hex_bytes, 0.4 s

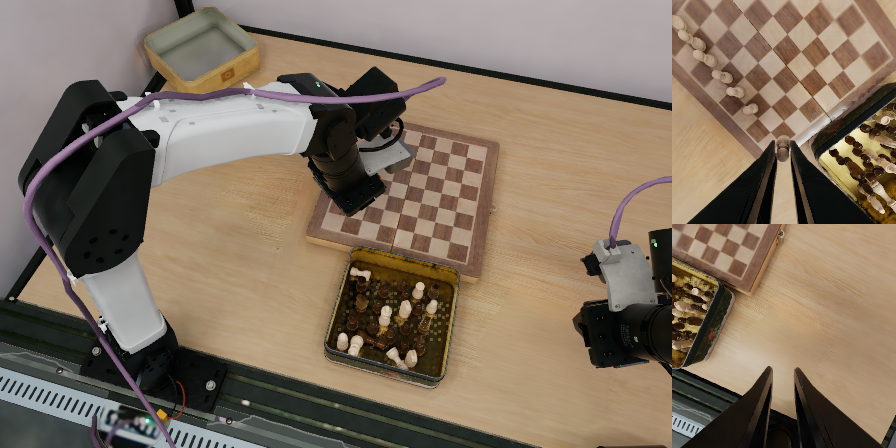R 317 591 217, -7 91 40, 99 0 16, 20. L 34 627 429, 22 96 18, 56 3 -83, 12. Camera 725, 0 85 52, 100 0 0

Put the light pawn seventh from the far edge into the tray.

800800800800800800C627FCB1B7FE6617B3D1FFFF
